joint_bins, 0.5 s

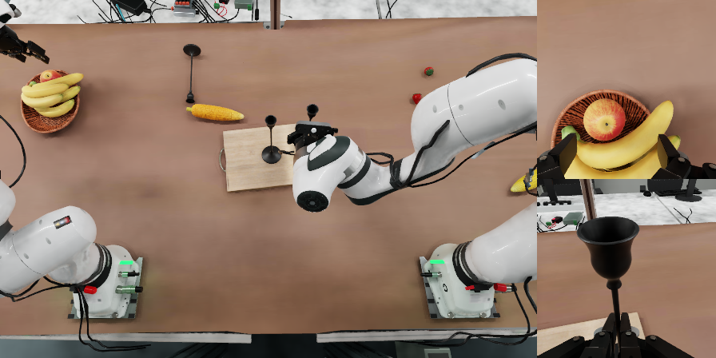R joints 10 20 56 -133 -95 115 138, 396 -91 168, 84 -7 -54, -9 -100 0, 7. L joints 33 38 -9 -85 -4 130 35, 684 837 156, 19 -7 -98, -13 -99 4, 84. Camera -102 16 1030, 36 2 -93, 0 -100 -2

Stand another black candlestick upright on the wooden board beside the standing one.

128 128 128 128 128 128 128 0 126 139 132 144 129 119 121 238
